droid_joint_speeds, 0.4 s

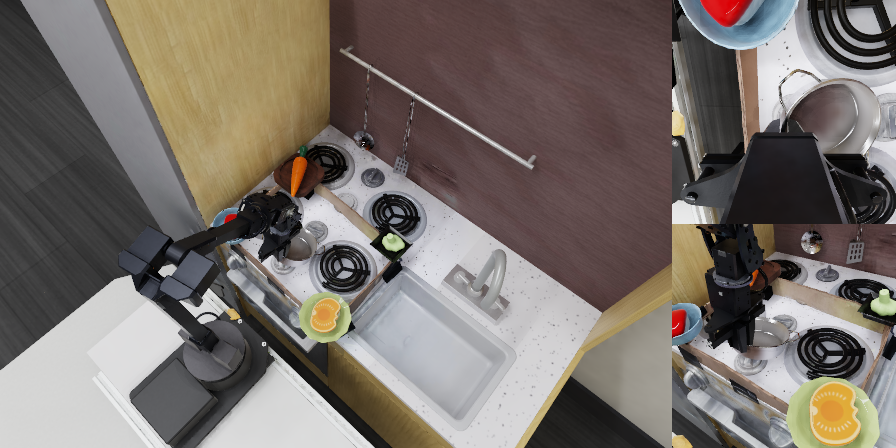R joints 12 -4 42 8 55 -82, 210 62 118, -13 7 -99, 99 -2 -13, 6. Camera -37 -301 946, 38 34 -86, 67 -75 1

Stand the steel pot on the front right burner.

[-0.37, -0.28, 0.03, -0.17, -0.01, -0.11, 1.00]
